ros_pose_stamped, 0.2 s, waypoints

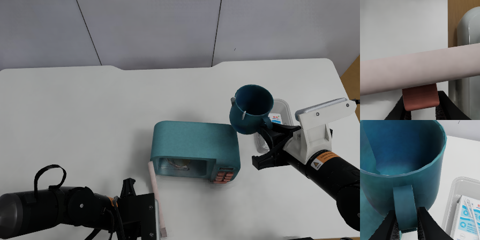R 247 -231 241, 79 29 -54, 33 -94 -3, 14. L 102 32 99, -3 -50 -87, -100 -4 6, 19. Camera 11 -30 720, 49 -3 -87, -6 -100 0
right_pose: {position: {x: 0.2474, y: -0.2312, z: 0.2407}, orientation: {x: -0.867, y: -0.140, z: -0.470, w: 0.091}}
right_gripper: {position: 0.0138}
left_pose: {position: {x: 0.1023, y: 0.0320, z: 0.0990}, orientation: {x: 0.701, y: -0.666, z: 0.165, w: 0.197}}
left_gripper: {position: 0.0193}

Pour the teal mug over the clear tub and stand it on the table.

right_pose: {position: {x: 0.2766, y: -0.2608, z: 0.2364}, orientation: {x: -0.867, y: -0.084, z: -0.489, w: 0.052}}
right_gripper: {position: 0.0000}
left_pose: {position: {x: 0.1022, y: 0.0320, z: 0.0989}, orientation: {x: 0.701, y: -0.666, z: 0.165, w: 0.197}}
left_gripper: {position: 0.0171}
